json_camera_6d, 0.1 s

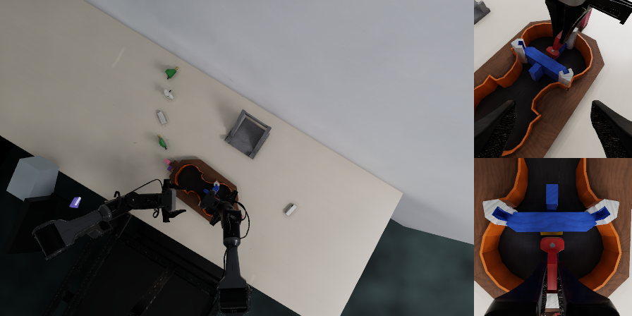R -68 186 1245, -21 -9 97, 60 -80 5, 9. L -218 167 1195, 71 6 70, 0 100 -8, 79. Camera 1314, -1 -8 -100
{"right": {"position": [-0.068, 0.186, 1.245], "rotation": [-0.776, -0.591, -0.220, 0.596, -0.801, 0.051], "gripper": 0.009}, "left": {"position": [-0.218, 0.167, 1.195], "rotation": [0.705, -0.059, -0.707, -0.001, 0.996, -0.084], "gripper": 0.079}}

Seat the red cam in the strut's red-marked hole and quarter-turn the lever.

{"right": {"position": [-0.072, 0.186, 1.249], "rotation": [-0.790, -0.590, -0.167, 0.590, -0.806, 0.056], "gripper": 0.000}, "left": {"position": [-0.218, 0.167, 1.194], "rotation": [0.704, -0.059, -0.708, -0.001, 0.996, -0.084], "gripper": 0.080}}
